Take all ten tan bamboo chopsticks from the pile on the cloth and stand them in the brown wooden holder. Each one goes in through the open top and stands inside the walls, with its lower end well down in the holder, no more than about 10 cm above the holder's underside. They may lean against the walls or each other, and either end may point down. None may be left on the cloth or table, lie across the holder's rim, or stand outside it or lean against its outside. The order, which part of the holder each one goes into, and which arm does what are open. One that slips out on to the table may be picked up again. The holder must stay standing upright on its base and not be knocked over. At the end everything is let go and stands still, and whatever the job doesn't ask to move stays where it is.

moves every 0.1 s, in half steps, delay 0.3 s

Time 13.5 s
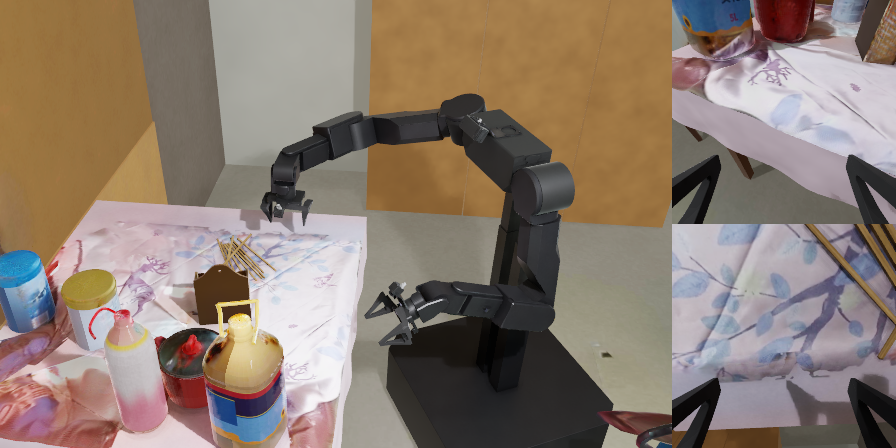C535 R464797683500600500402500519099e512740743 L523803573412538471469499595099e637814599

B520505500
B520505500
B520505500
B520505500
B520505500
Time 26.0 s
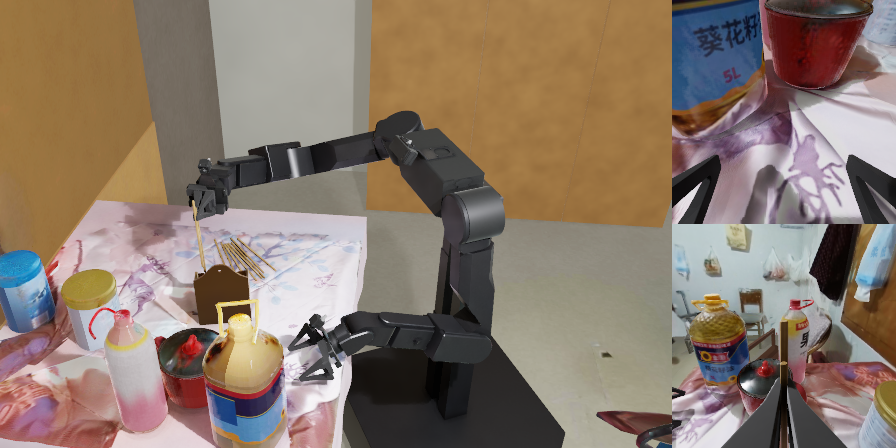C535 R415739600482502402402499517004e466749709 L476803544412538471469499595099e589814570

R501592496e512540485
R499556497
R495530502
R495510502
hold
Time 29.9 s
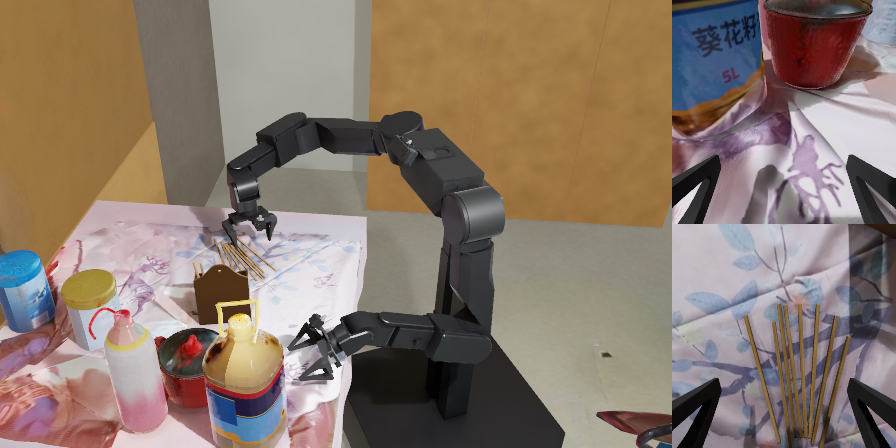C535 R441798655507599487412500452098e469734725 L475803544412538472469499595099e589814570

R507508498
R504504506
R502504505
R502504505
R502502505
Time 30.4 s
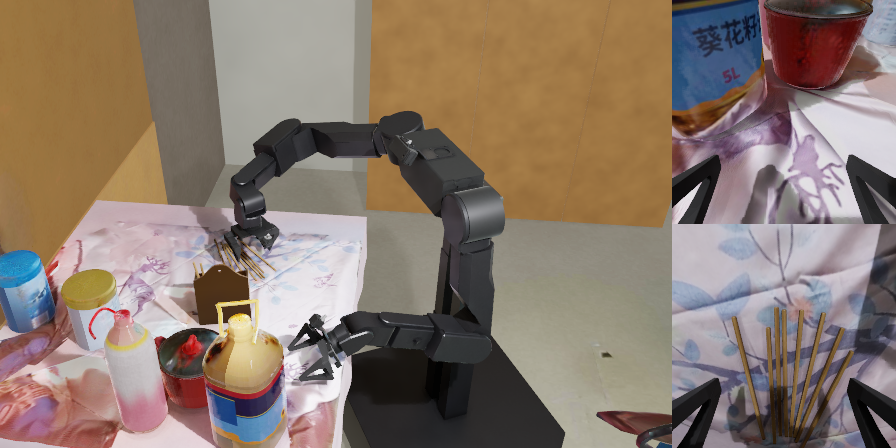C535 R441803652499600499417499444098e466736718 L475803544412538472469499595099e589814570

R502502505
R501502504
R501500504
R499498504
hold
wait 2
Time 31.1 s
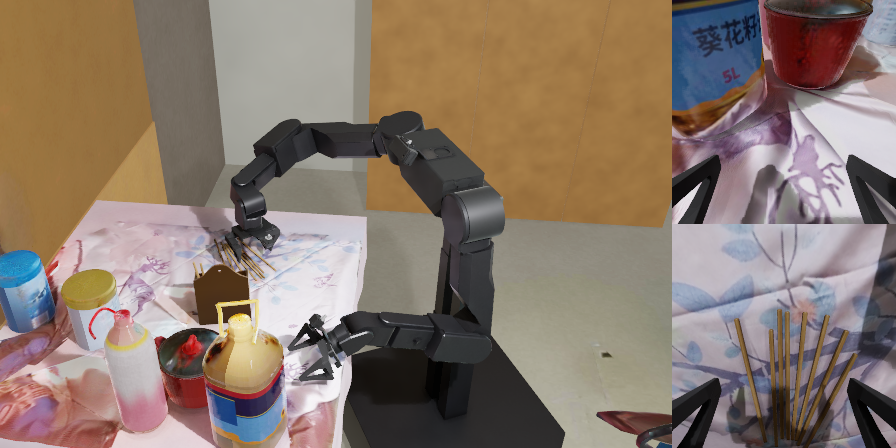C535 R442804652500600499417500444098e466736718 L475803544412538472469499595099e589814570

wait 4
R500524506
R499552510
R504566508
R501556496498504499500
R496528486
R501514479
R504512482
R505504480
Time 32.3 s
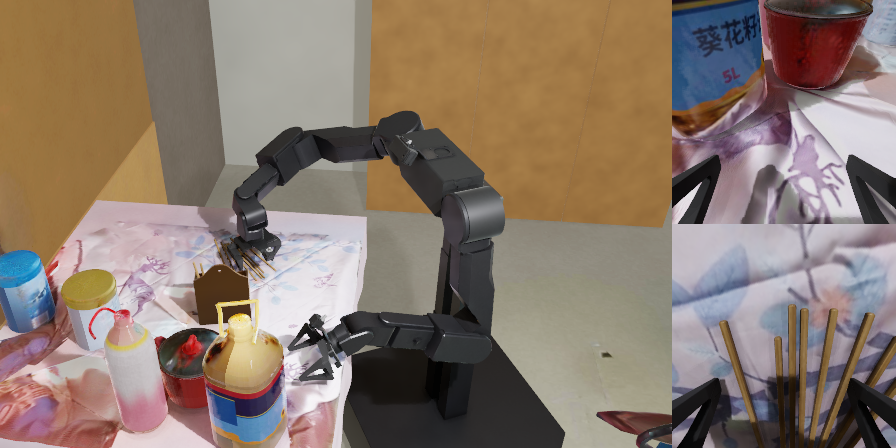C535 R442816656500600502416501446098e468743719 L475803544412538472469499595099e589814570

R504504482
R504504482
R504504482
R504504482
R505502485
R507504486
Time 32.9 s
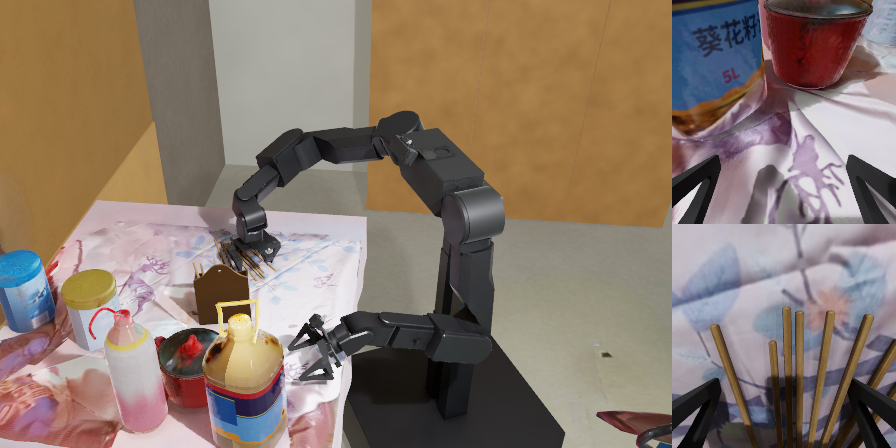C535 R441818656500600501416500446098e468745719 L475803544412538472469499595099e589814570

R506502487
R506502487
R506502487
R506502487
R506502487
R506502487
R506502487
R506502487
R506502487498498499460
R506502487498498499460
R506496489498498499460
R504496495500498500460
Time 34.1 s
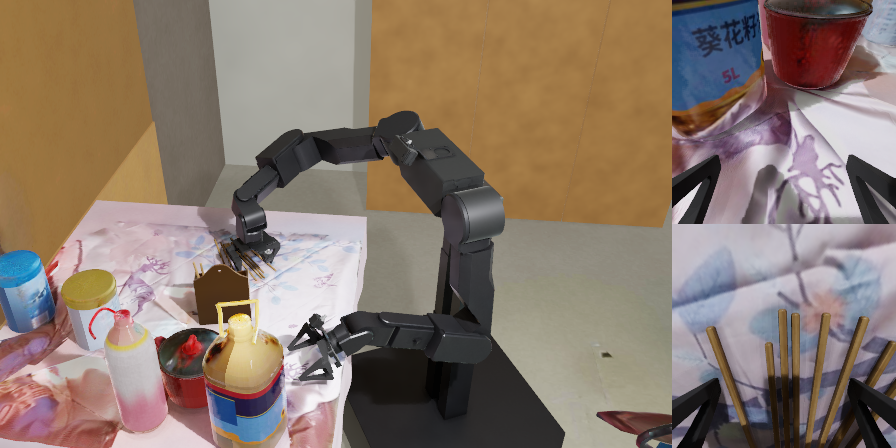C535 R441818655500600501416500446092e468745718 L475803544412538472469499595099e589814570

R504496495500498500474
R502496494500498500490
R502496494500498500494
R502496494500498500494
R502496494500498500494
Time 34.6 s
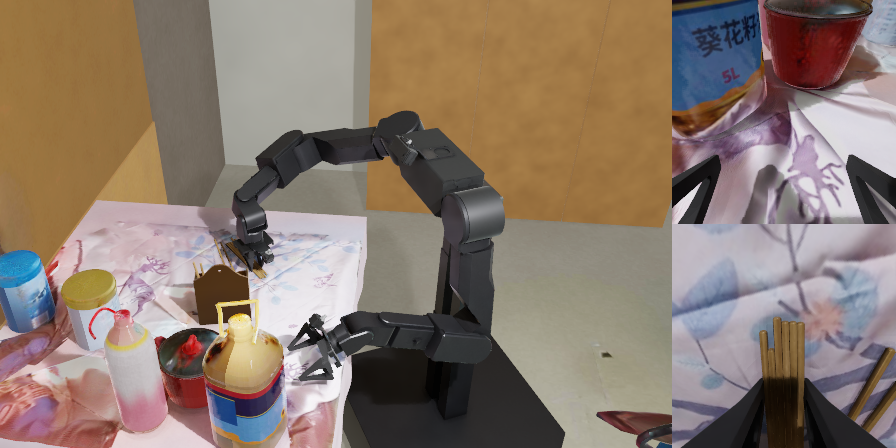C535 R441818654500600500416500446029e468745718 L475803544412538472469499595099e589814570

R502496494500498500504
R501496496
R502496494
R501496496
R501496496
R501496498
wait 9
R500472500498500499490
R500448500
R489400494490502499490
R481364493482508496490
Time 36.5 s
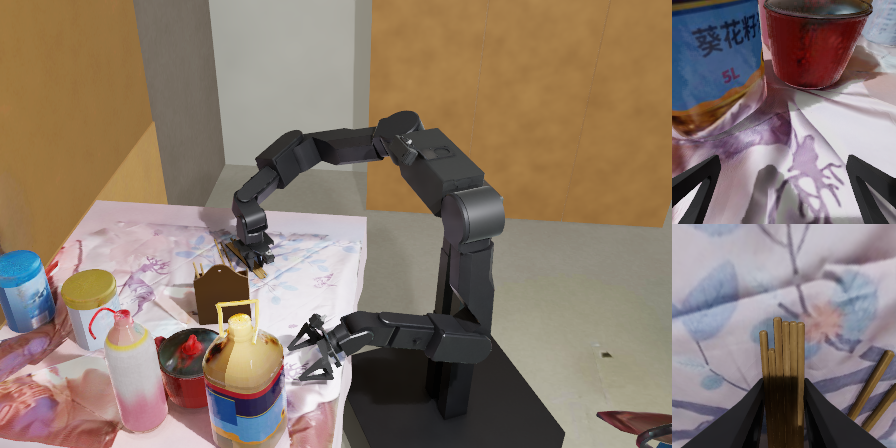C535 R442818654501600500416501445029e467744718 L475803544412538472469499595099e589814570

R470346496473514493490
R476344490463516485490
R474352478456518481490
R468356470452522479490
R464368462448524480490
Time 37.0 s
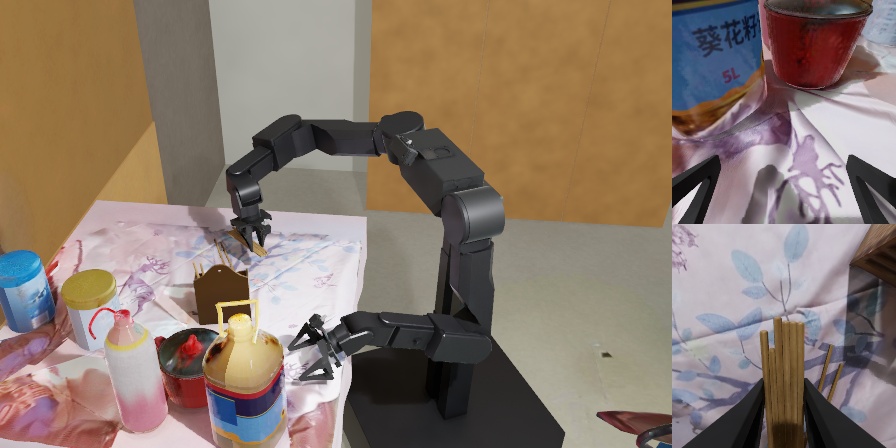C535 R444795647512598486416502446028e466733719 L475803544412538472469499595099e589814570

R466372459446524479490
R466380452443522480490
R466386444443522482490
R473398431439520481490
R483418422439516481490
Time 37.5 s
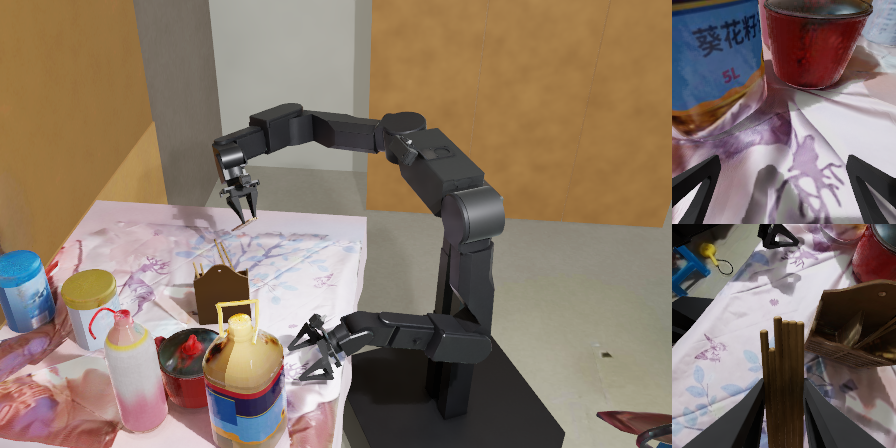C535 R443759632530573438409502458028e467724721 L475803544412538472469499595099e589814570

R484440423446514484490
R483444426450514487490
R483458439459510490490
R488476449470508494490
R483488477484508497490
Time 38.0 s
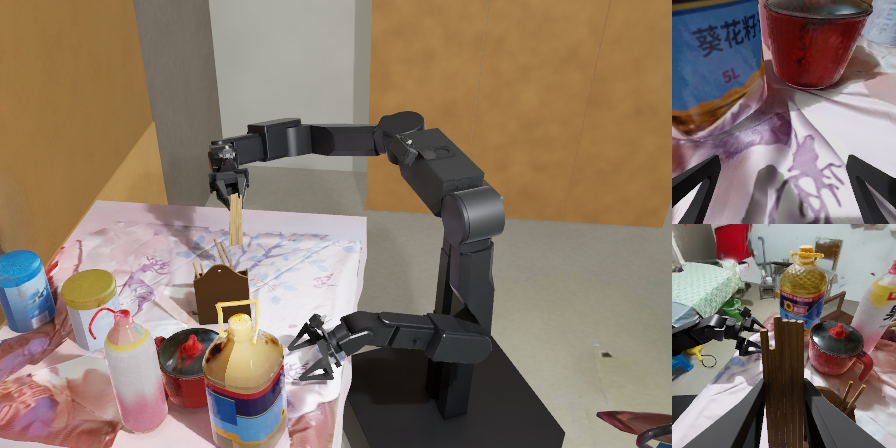C535 R438738614527531409404500471028e465732717 L475803544412538472469499595099e589814570

R489492502494502498490
R485490514
R483488513498506499490
R487488512
R489488513
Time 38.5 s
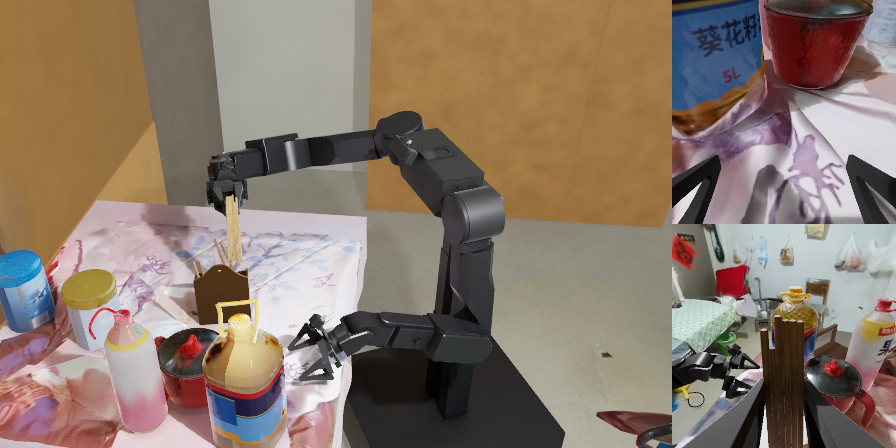C535 R438734601525509404403500475028e464741709 L475803544412538472469499595099e589814570

R490490511
R490494509
R493496508
R493498508
R496498505
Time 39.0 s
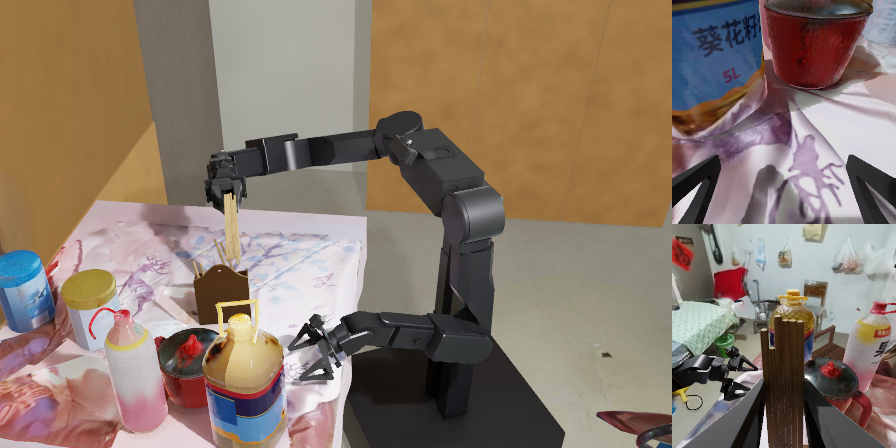C535 R437732602524508403403500476028e464741710 L475803544412538472469499595099e589814570

hold
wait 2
R499524497
R499548497
R499588496
R502608494
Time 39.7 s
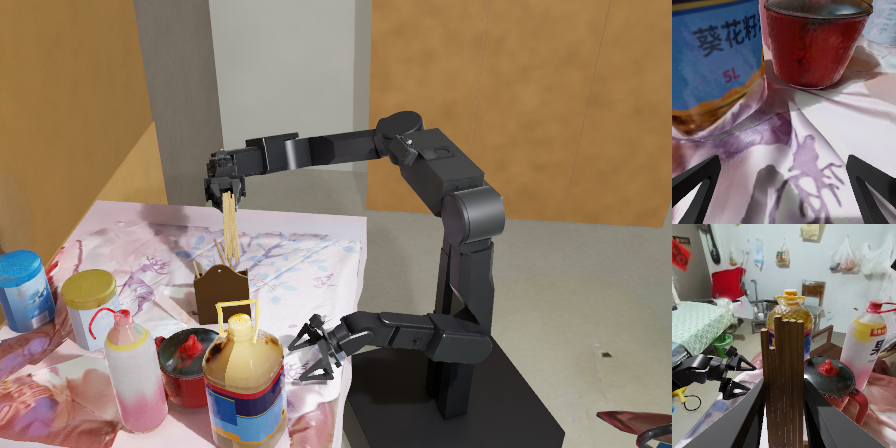C535 R436733603523508403403500477028e464742710 L475803544412538472469499595099e589814570

R503612491
R505608485
R506590483
R505578485e514556471
R505550487e510542476
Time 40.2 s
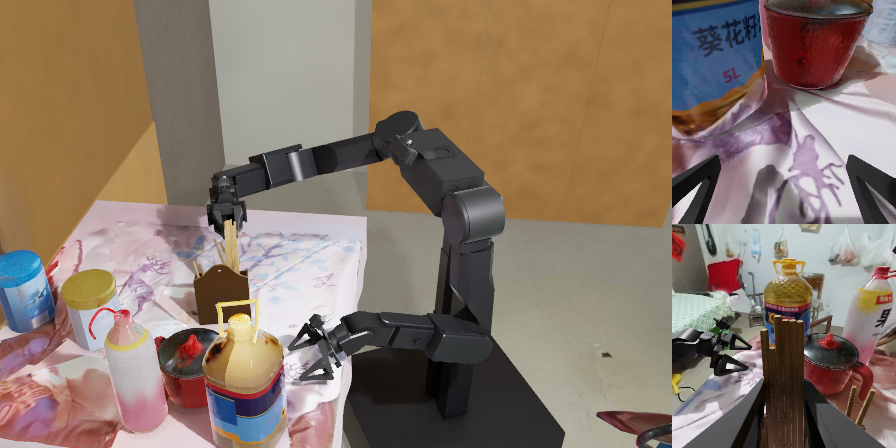C535 R435756605522510403402499478028e467752710 L475803544412538472469499595099e589814570

R505528485
R505508487
R505498487
R507498486
R510498484
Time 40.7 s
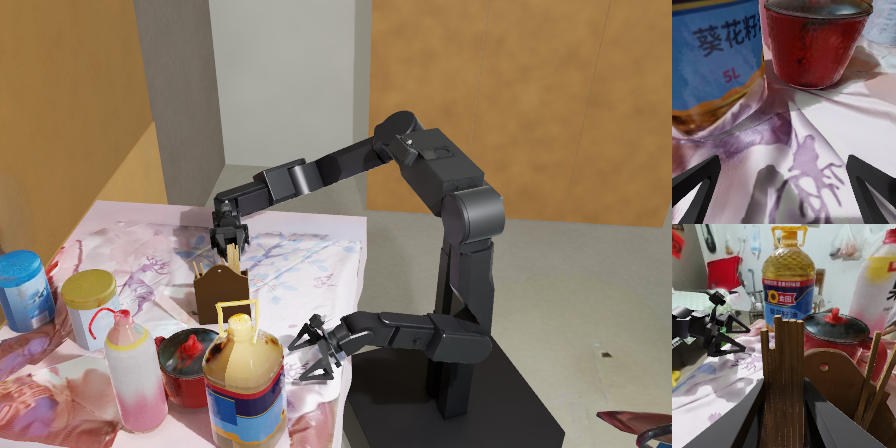C535 R435771604522509403402500478028e470762707 L475803544412538472469499595099e589814570

R510498484
R510498484
R508498488
R504500495
hold
hold
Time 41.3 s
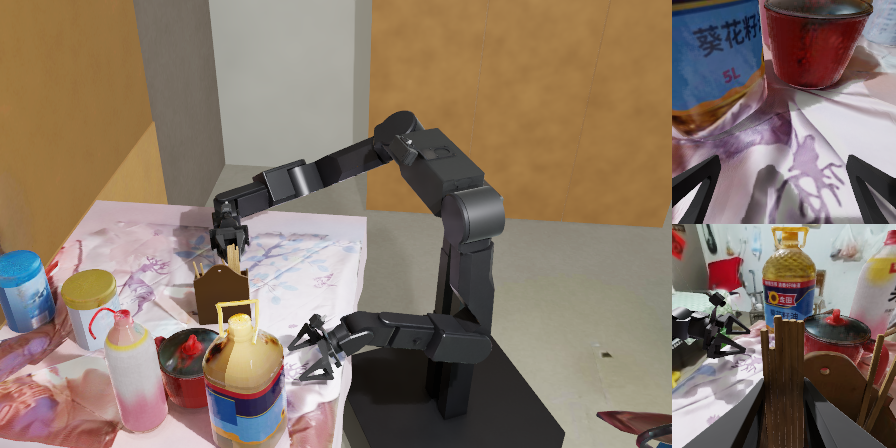C535 R435771603522508403403500477028e470763706 L475803544412538472469499595099e589814570

R499498508500500500518
R497498516500500500518
R487498549500500500513
R477498579
R458510615523506506500
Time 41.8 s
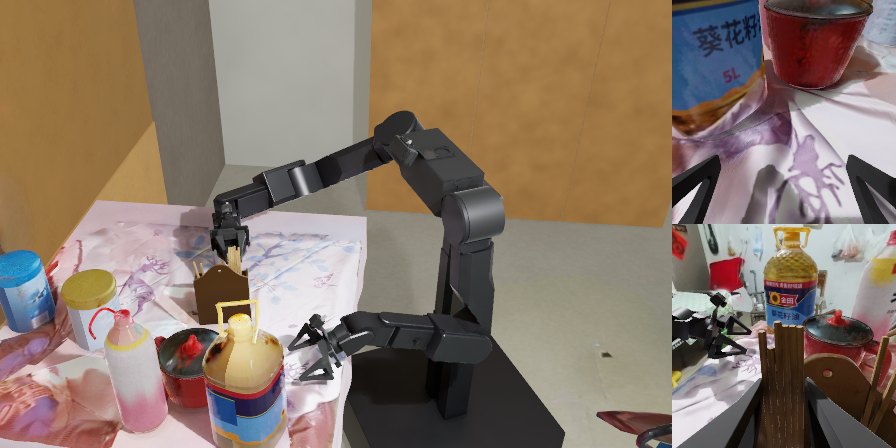C535 R436771603523508403403500477038e470762707 L475803544412538472469499595099e589814570

R453520630545504511500
R460514609555500517500
R465506583557500520500
R480516563557494518500
R489524557558494516500
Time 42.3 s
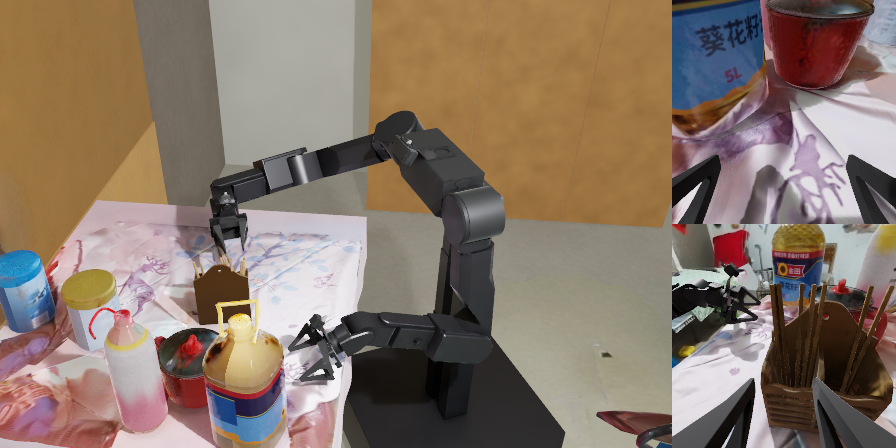C535 R432776622526527407404502474045e470755715 L476803544412538471469499595099e589814570

R487524550557494518500
R488524553557494520500
R489526545555494519500
R494530542555494519500
R495536532555492519500
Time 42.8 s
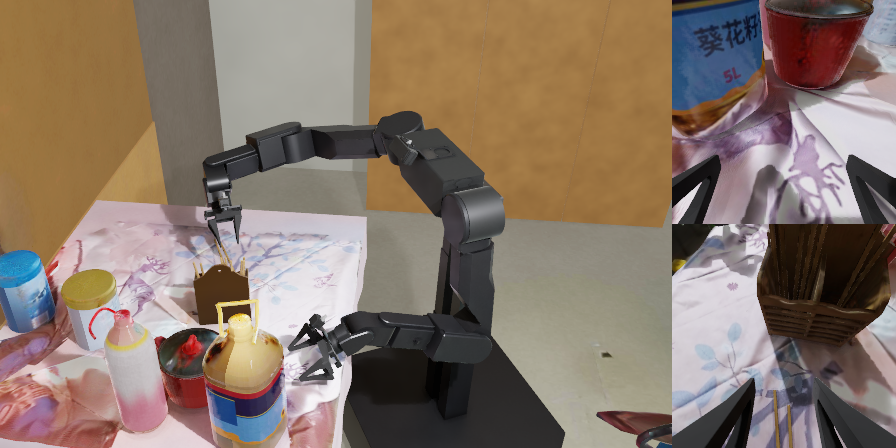C535 R427783636521573435405501470045e466736717 L476803544412538471469499595099e589814570

R501538522555490519500
R501546509551490518500
R506548506545488516500
R504548506528492510500
R506546502515494505500
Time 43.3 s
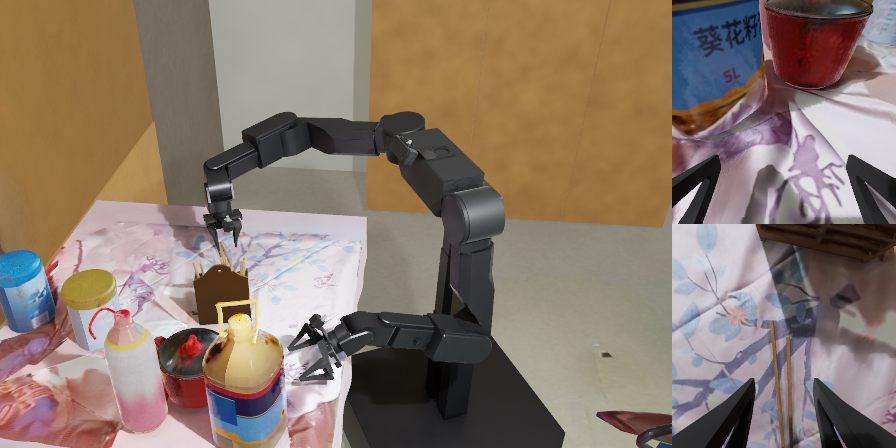C535 R424794647507598480405500468045e463728712 L475803544412538471469499595099e589814570

R505530504508498501500
R510518501
hold
hold
hold
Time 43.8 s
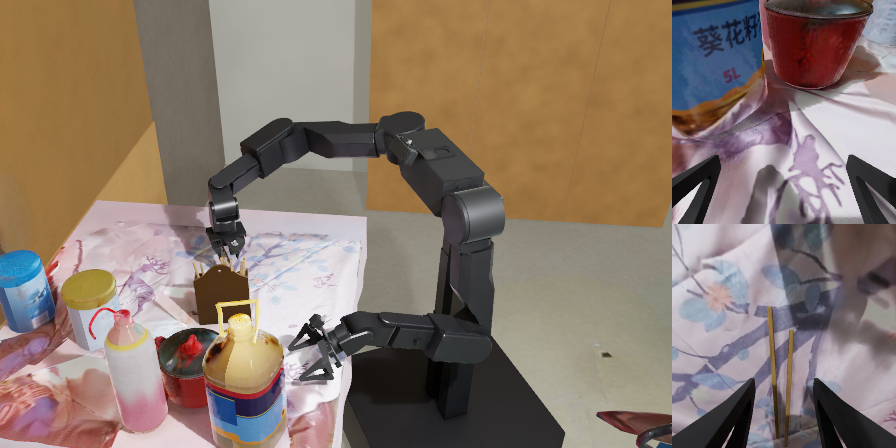C535 R424804648500600500407500463045e461730705 L475803544412538471469499595099e589814570

R501526503
R502552505
R508568503
R508562501
R499534496
R498516495
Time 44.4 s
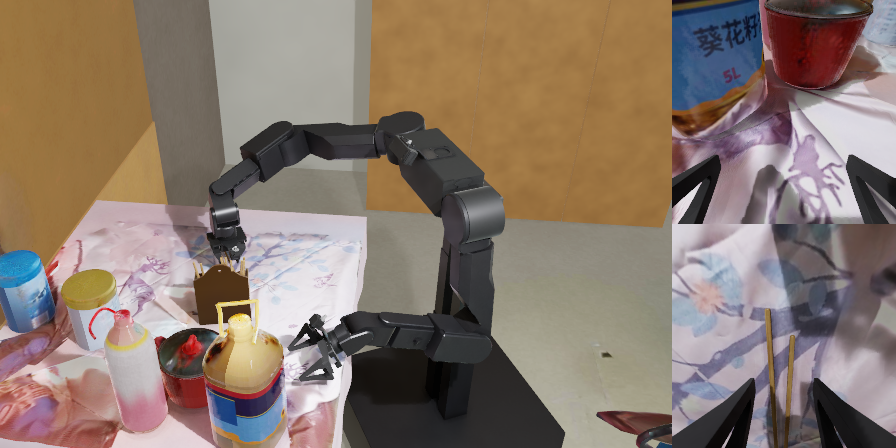C535 R424811649500600501407500463045e461732704 L475803544412538471469499595099e589814570

R497504497
R501504496
R503504497
R503504499
R503504497
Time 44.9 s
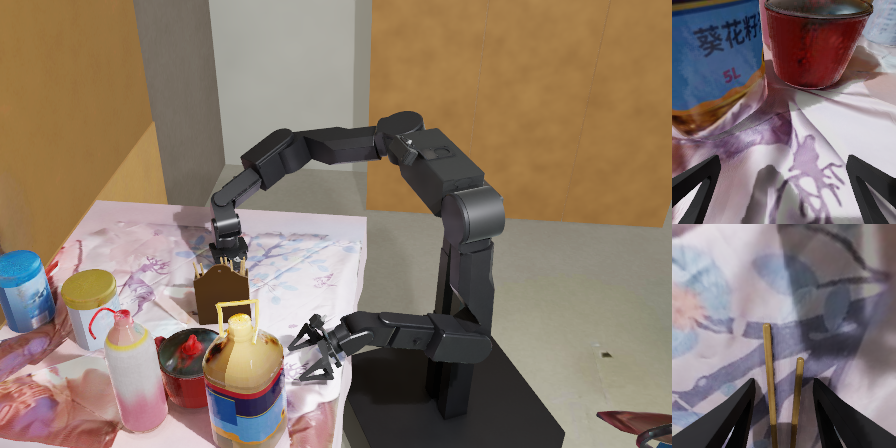C535 R424818649500600500407500463045e461737703 L475803544412538471469499595099e589814570

R503504499
R503504499
R503504499
R504504499
R504504499
R504504499
R504504499
R504504499
R504504499500500500462
R504504499500500500462
R504502501501500498476
R501502503
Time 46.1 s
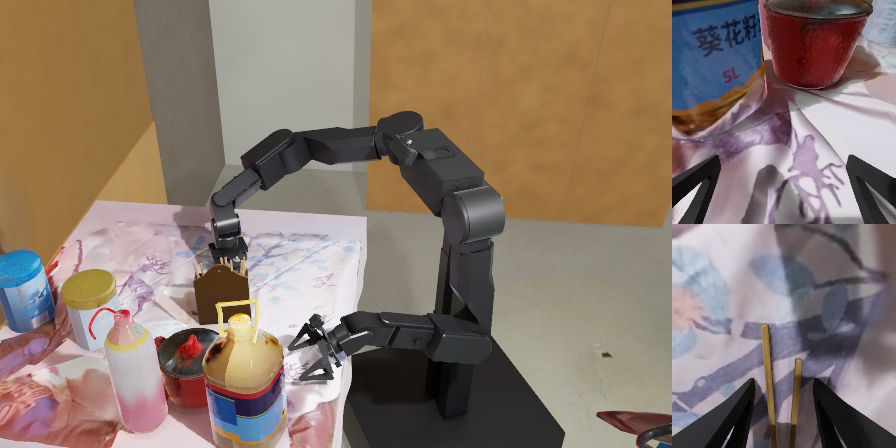C535 R424818648500600500407500463038e461738703 L475803544412538472469499595099e589814570

R502498505
R502498505
R503498503
R502498505
R502498505
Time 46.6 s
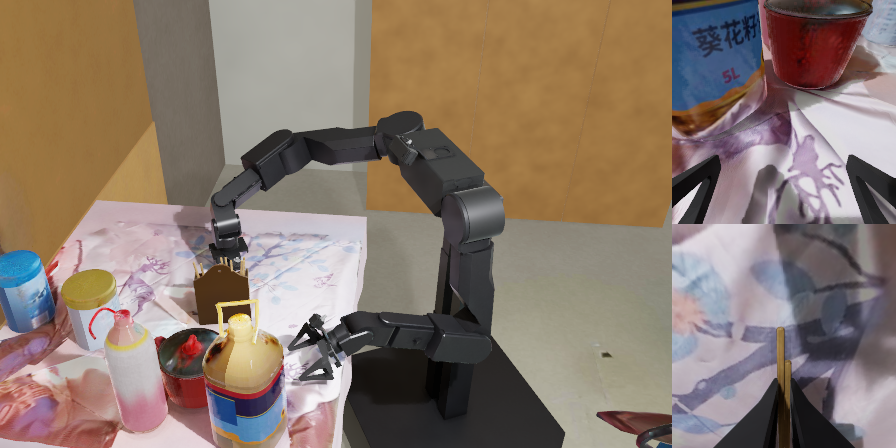C535 R424818648500600500407500463008e461738703 L475803544412538472469499595099e589814570

R502498505
R502496505
R502496505
R502498505
R501498504
R501496504
R501498504
R501498504
R501498504
R498498506
R499498504
R499498504
